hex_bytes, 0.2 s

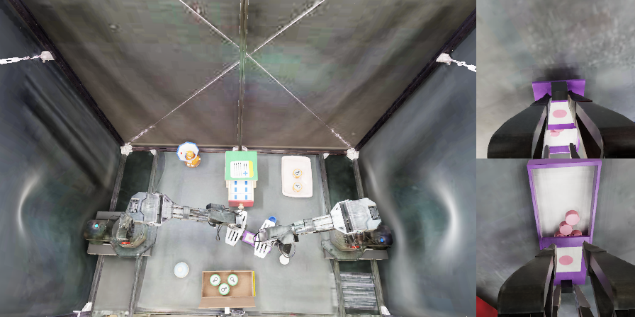R 107 1215 184, -11 99 4, -37 0 -93, 21. L 35 1226 214, 20 98 -8, 37 0 93, 14. Camera 1258, 1 90 43, 100 -1 0

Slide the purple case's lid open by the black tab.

814800820803808800BAA800800800800800800FFF
